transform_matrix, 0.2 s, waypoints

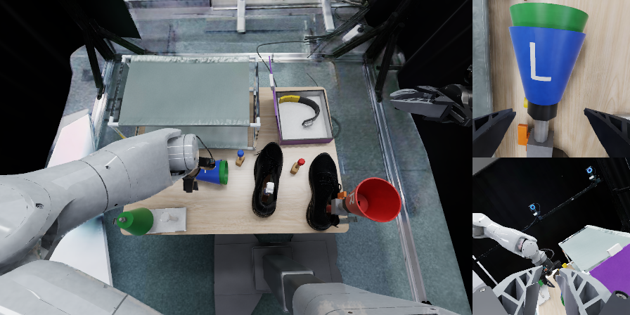R 409 -123 411, 15 99 -6, 82 -16 -54, 21. L 352 341 96, 9 1 -100, -99 -5 -9, 73. Camera 165 202 792, 32 0 -95, -1 -100 0
right matrix: 0.545 0.825 0.151 0.409 -0.032 -0.159 0.987 -0.123 0.838 -0.542 -0.060 0.411; gripper: 0.021
left matrix: 0.053 -0.994 0.092 0.352 -0.999 -0.052 0.012 0.341 -0.007 -0.092 -0.996 0.096; gripper: 0.073

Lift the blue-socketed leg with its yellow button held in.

right gripper: 0.022
left matrix: 0.027 -0.997 0.067 0.358 -0.999 -0.025 0.035 0.344 -0.034 -0.068 -0.997 0.095; gripper: 0.072
